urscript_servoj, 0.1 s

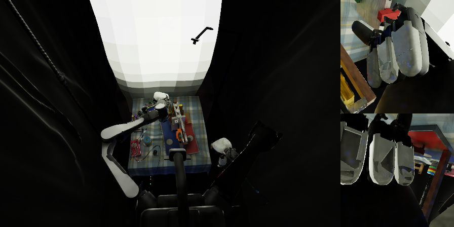R joints -94 -30 27 25 67 -68, 244 -261 44, -16 45 -88, -98 -17 9, 87, tips 37 132 72, 41 18 87, 26 79 3, 39 82 -12, 57 74 -22. L joints 6 -86 75 63 56 -5, 531 60 121, -7 -21 -98, 100 4 -8, 27, tips 23 -99 80, 24 -50 85, 19 -76 14, 35 -76 4, 52 -75 -7. Camera -126 46 1162, 52 -3 -85, -4 -100 1
servoj([-1.6344, -0.5192, 0.4630, 0.4333, 1.1715, -1.1784]) # right
rq_move(17) # right
set_thumb([0.037, 0.132, 0.072]) # right
set_index([0.041, 0.018, 0.087]) # right
set_middle([0.026, 0.079, 0.003]) # right
set_ring([0.039, 0.082, -0.012]) # right
set_little([0.057, 0.074, -0.022]) # right
servoj([0.0999, -1.5012, 1.3072, 1.0913, 0.9743, -0.0880]) # left
rq_move(183) # left
set_thumb([0.023, -0.099, 0.080]) # left
set_index([0.024, -0.050, 0.085]) # left
set_middle([0.019, -0.076, 0.014]) # left
set_ring([0.035, -0.076, 0.004]) # left
set_little([0.052, -0.075, -0.007]) # left

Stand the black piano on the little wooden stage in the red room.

rq_move(4) # right
servoj([0.0576, -1.6048, 1.4907, 1.0567, 1.0114, 0.0284]) # left
rq_move(146) # left
set_thumb([0.023, -0.101, 0.081]) # left
set_index([0.024, -0.048, 0.085]) # left
